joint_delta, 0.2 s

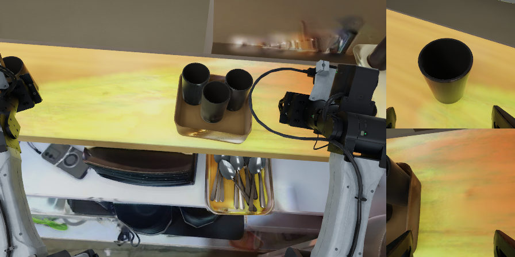R joints -7 91 121 -79 -11 0, 368 -243 374, 66 11 -75, 0 -99 -15, 70. L joints 27 83 94 -44 0 0, 376 420 358, 75 38 -53, 45 -89 0, 83. Camera -3 5 942, 46 -2 -89, 5 -100 5

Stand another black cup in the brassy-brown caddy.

R500500500500500500501 L500503507507502497499
